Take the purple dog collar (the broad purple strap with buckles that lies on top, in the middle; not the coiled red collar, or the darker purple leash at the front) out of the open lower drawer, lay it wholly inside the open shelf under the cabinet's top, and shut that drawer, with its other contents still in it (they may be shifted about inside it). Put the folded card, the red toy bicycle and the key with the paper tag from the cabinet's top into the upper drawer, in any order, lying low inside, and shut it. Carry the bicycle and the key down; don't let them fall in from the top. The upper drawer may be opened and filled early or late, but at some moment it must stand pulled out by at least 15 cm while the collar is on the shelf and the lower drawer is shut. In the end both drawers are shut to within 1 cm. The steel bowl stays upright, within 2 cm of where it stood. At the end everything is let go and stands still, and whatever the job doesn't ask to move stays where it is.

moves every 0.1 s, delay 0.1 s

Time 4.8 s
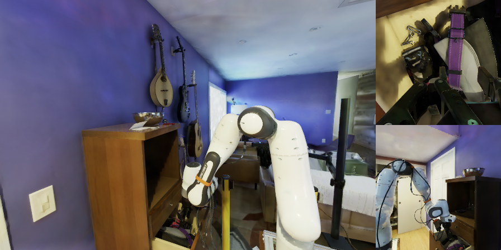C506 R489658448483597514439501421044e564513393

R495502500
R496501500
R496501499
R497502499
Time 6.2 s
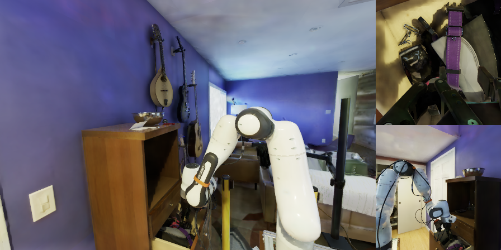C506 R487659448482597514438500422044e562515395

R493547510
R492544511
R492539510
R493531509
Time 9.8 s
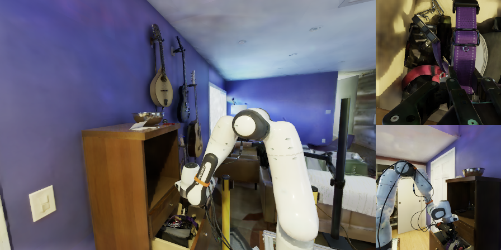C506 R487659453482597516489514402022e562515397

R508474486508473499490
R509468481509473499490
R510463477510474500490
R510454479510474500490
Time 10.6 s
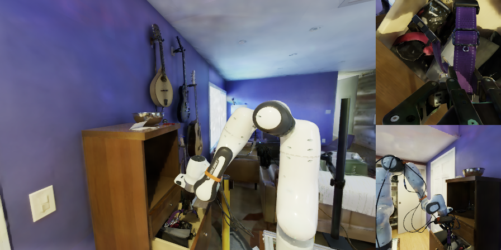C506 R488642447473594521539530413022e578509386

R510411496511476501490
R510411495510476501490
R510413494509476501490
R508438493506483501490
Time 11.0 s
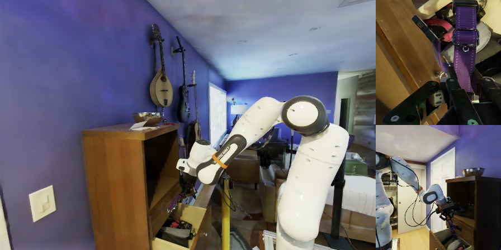C506 R489618448467591525559541430022e594507376

R506461493503490500490
R504482493500495500490
R503495494
R502499495
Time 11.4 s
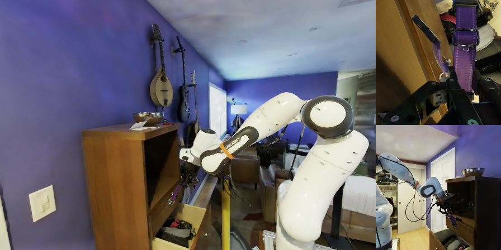C506 R490605448463589526566545439022e605508371

R502498496
R501497497
R501496498
R500495499
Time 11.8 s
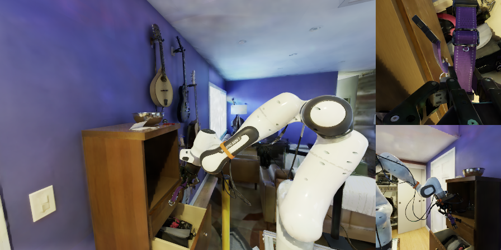C506 R490606447463590524567543439022e606508372

R500496500
R500497500
hold
hold
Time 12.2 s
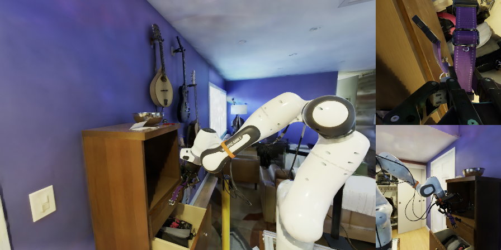C506 R491605447463590524566544439022e607508372

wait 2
R483485507505497503490
R466470513510492507490
R453468518512491509490
R447474521512492510490
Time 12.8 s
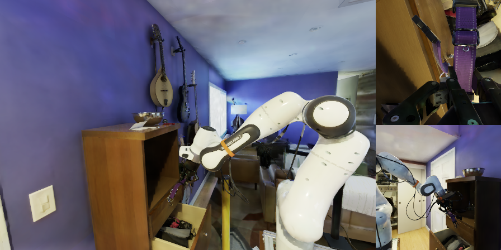C506 R487600448459587526567548443022e607508372

R446485522511493508490
R459496519508495505490
R458504520507496504490
R455507522507497505490
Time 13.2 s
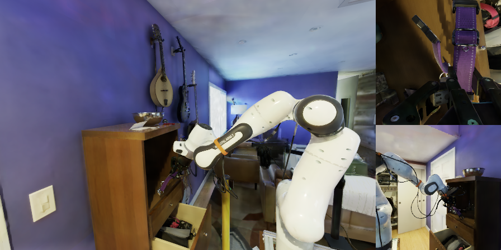C506 R475593451451582530566558452022e601507375

R450507524507497506490
R459508520506498504490
R457509520506498504490
R454509521506498505490
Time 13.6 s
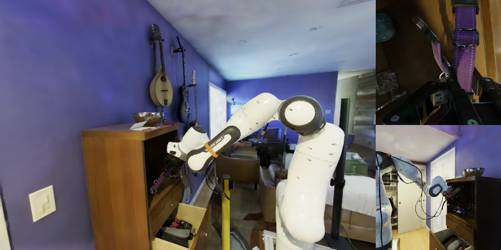C506 R464594456447578533564562455022e591507380

R451508521506498505490
R457509517505498505490
R461513515505498504490
R467515513504499503490
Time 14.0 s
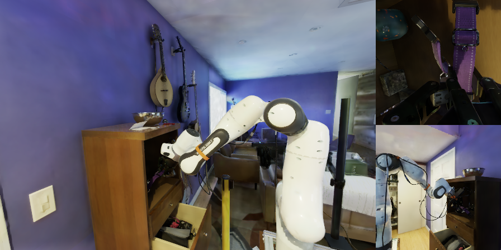C506 R454595461444575535563566459022e581508384

R471516511503499503490
R475515509502500503490
R477514508502500503490
R480512506502500503490
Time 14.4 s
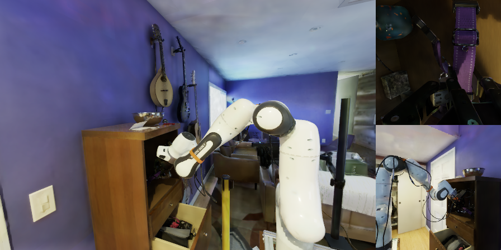C506 R448598463443574536563568461022e574509387

R481511505501500503490
R483511504501500503490
R483511504501500503490
R484510503501500504490
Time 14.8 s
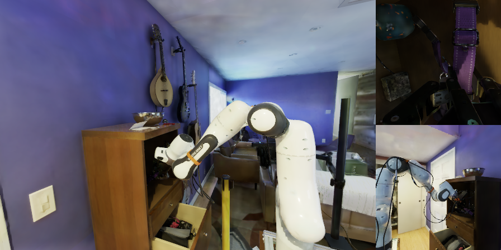C506 R445600465442573536562568462022e570510389

R486509502501500503490
R488508501500500503490
R490507500
R491506500
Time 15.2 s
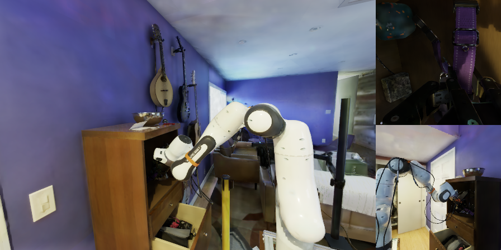C506 R444601466442573537562569463022e568511390

R492506500500500503540
R493506500500500503540
R494506500500500502540
R496506500500501501539
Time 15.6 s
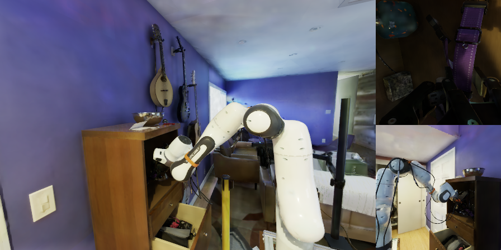C506 R442601466440571537561570463034e567511390

R498504500500501500530
R499502499500500500521
R501500500500500500512
hold
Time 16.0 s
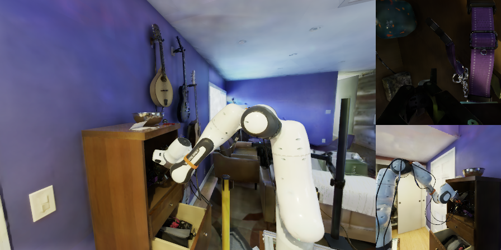C506 R441603466440571537560570462067e566512391

R502499500
R502499500
R502499500
R502499500
R502499500
R502499500
R502499500
R502499499
R501499499
R501499498
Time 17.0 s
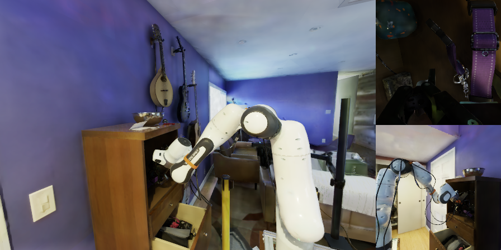C506 R441602466440571537560571462069e566512391

R501499499
hold
hold
R501501498
R501501498
R501501498
R501501498
R501501499
R501501499
R501501499
R501501499
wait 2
R515483490
R529467482
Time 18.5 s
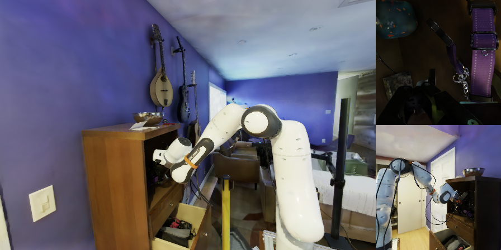C506 R442602466440571537560571463069e567511390

R541465475498503499500
R549469472495505498500
R553478472493508497500
R553493475490512496490
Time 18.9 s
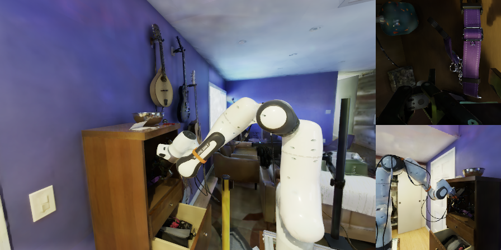C506 R450593460441572536560569460069e578508385

R551505476487514496490
R542510481488514496493
R541513482488515496495
R541513483487516497495
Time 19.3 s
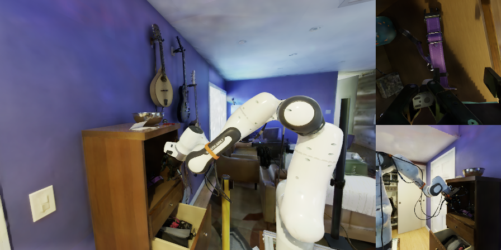C506 R464594453449579534559561447059e592507379

R536511485489515497500
R538510485488516497495
R539510484487517497494
R535508486488516498500
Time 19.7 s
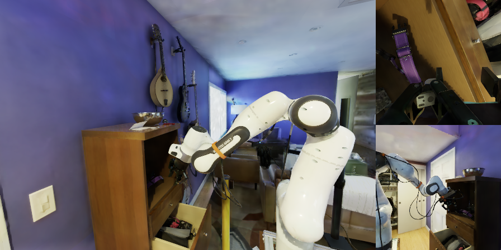C506 R475599447457585530554551433050e599507375

R535510485488517498494
R537513484488518498494
R531511487490516498500
R531514486490518498500
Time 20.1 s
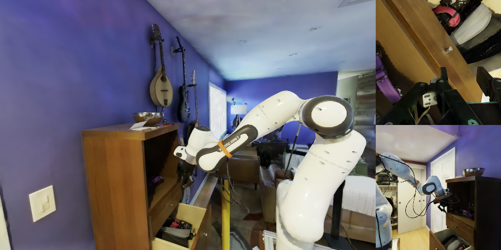C506 R486603442465591524546539420042e605508372

R532516485490520498500
R525513489492518499500
R526516488492519498500
R527519488491522498500
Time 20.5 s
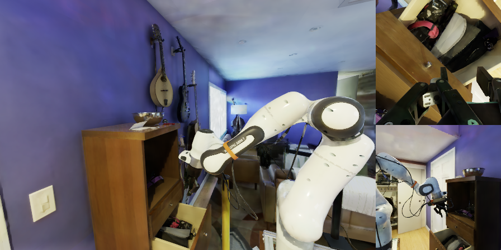C506 R495609437472594520535529411042e609509369

R521514491493518499500
R521518490493520499500
R522521489493522498500
R517516492495519499500
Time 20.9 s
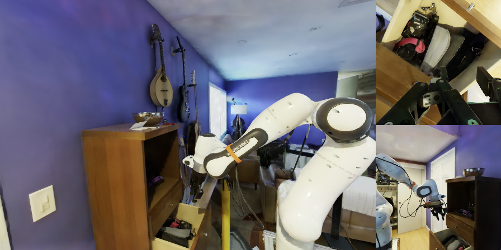C506 R502616433478596516520520404042e611509367

R517520492495521498500
R517523491494523498500
R513517494495519499500
R514521493495520499500
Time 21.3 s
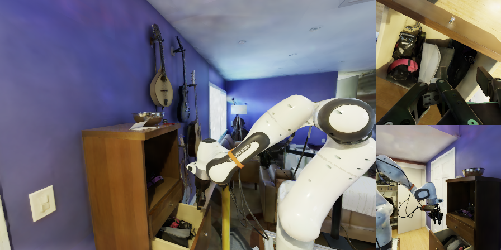C506 R508624428484598513504513401042e610509365

R515525492494523498500
R511519495496519499500
R511524494496520498500
R511528494495521498500
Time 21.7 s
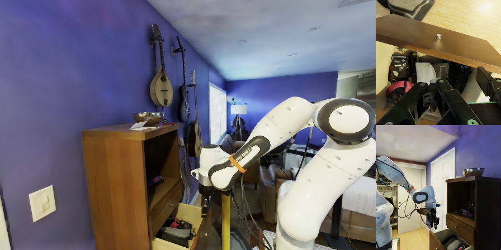C506 R514631424488599509487507401042e609509364

R507525496496519499500
R503532499497516500500
R498538502499514501500
R497545503499514501500
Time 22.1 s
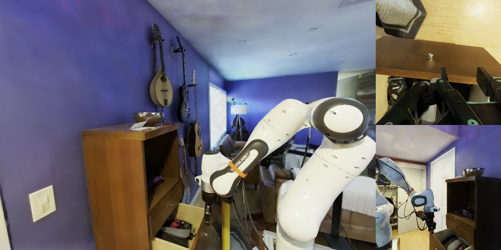C506 R519639420492600505473502404042e606508366

R495537504499511500500
R490538507500508500500
R484540510501506501500
R484531511501505502500
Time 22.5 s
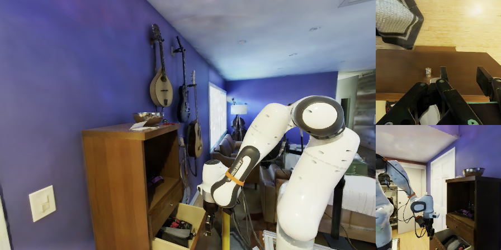C506 R520651419494600504466501406042e596507372

R481523512501504501500
R478514513501503502500
R472505516502503502500
R470502517502503503500
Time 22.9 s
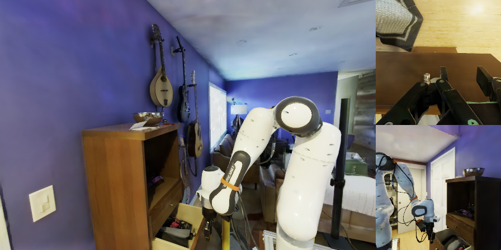C506 R518658420494600503466501406042e586507378

R466501518502503504500
R464501519503503505500
R457502521504503506500
R451502523504503507500
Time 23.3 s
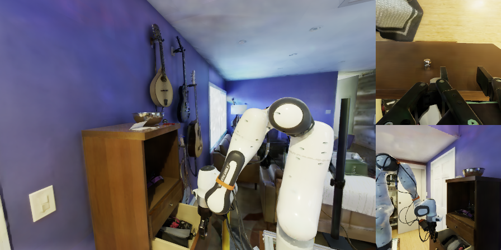C506 R513658423491600504465501406042e582507381

R442502526505503508500
R435501529505502509500
R439501528505502509500
R437501529505502509500
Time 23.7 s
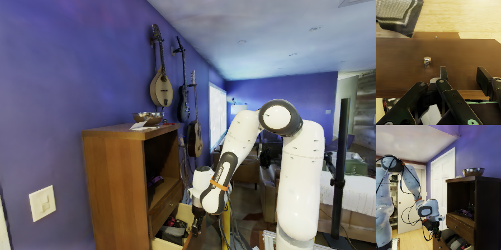C506 R503658426487599507465502406042e576508385

R436501529505502510500
R441501526504502509500
R439501527505502509500
R441501526505502509500
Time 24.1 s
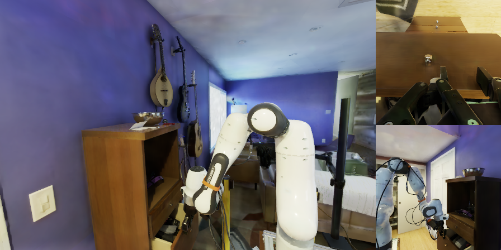C506 R491658432481598510465502407042e569511389

R443501525504502509500
R454502521503502507500
R459502520503502506500
R463502518503502506500
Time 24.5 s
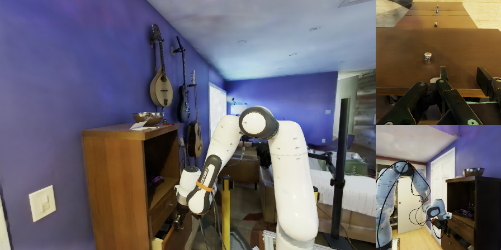C506 R480657436475596512464503407042e563513393

R466502517503502506500
R468502516503502506500
R470502515503502505500
R472502514503502505500
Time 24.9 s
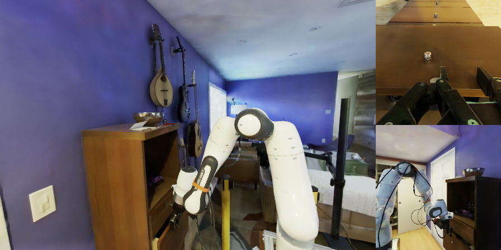C506 R475657438473595513464503407042e560515394

R473502514503502504500
R474502513503502504500
R474502513502502504500
R477502512502502504500
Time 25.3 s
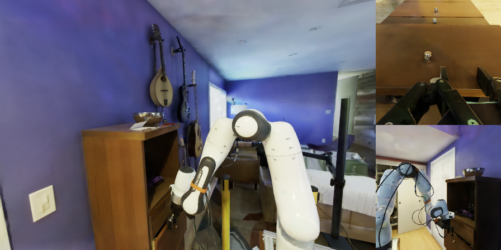C506 R471657439472595515464503407042e558516395

R480502512502501504500
R482502510502501504500
R484502510502501504500
R485502509502502503500
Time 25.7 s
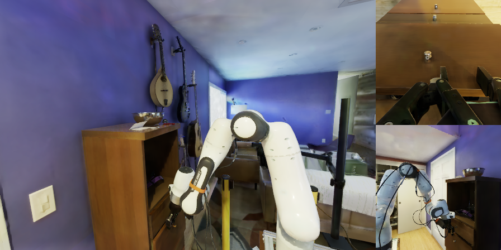C506 R470657440471594515464503407042e557517395

R485502509502502503500
R487502509501501503500
R490502507
R494502505
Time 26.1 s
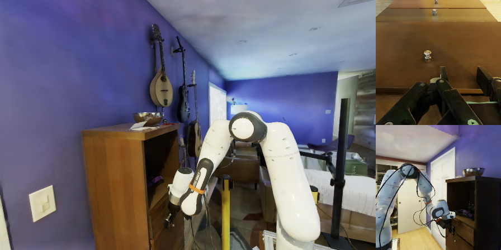C506 R467658441469594516463504407042e556517396

R496500504
R496498503
R496498503
R496498503
R513486500498501497500
R531474498497501493500
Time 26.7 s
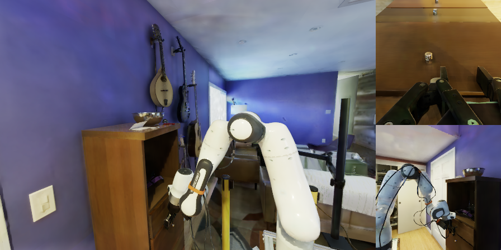C506 R467659441469594516463504407042e556518396

R537457507497501492500
R540443514497500491500
R531441518498499492500
R521446518498499493500
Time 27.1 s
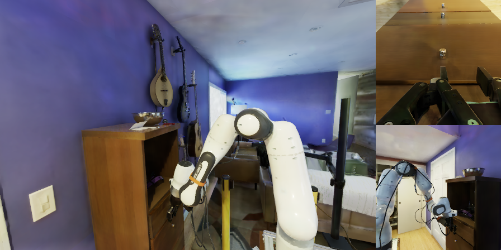C506 R472649447473595516461505408042e562514395

R506466511497498495500
R494484505497498496500
R495497498496498496500
R500504494496498496500
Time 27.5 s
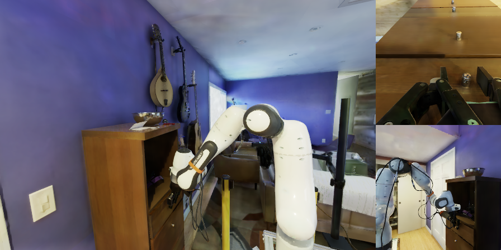C506 R471638454476595517461507408042e568511392

R502504493497498497500
R502503493497498498500
R502502493497498498500
R502501493497498498500
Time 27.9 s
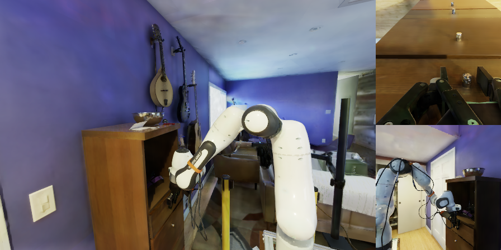C506 R471638454477596516461506408042e567512392

R502501493497499499460
R503500495498499499460
R503500497499500499460
R504500499500500499470
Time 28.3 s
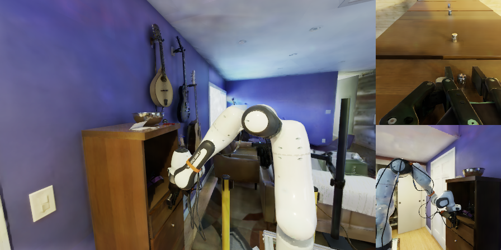C506 R471639452477596514463505407025e567512392

R504500500500500499479
R504500499500500499488
R504500499500500499488
R504500499500500499488
R504500499
R504500499
R504500499
R503500499
R511500496
R519500492
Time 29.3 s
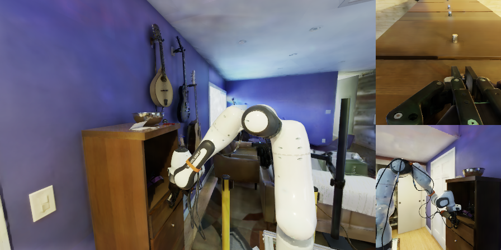C506 R471639452478597514463505407012e567512392

R527500489
R534500486
R543500482500500499490
R550500480500500499490
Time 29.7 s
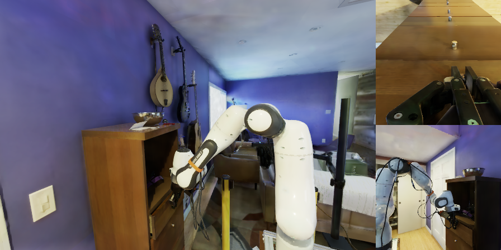C506 R475639450479597513463505407012e570511390

R548500480
R551500479499500499490
R553500479
R548500481499501499490
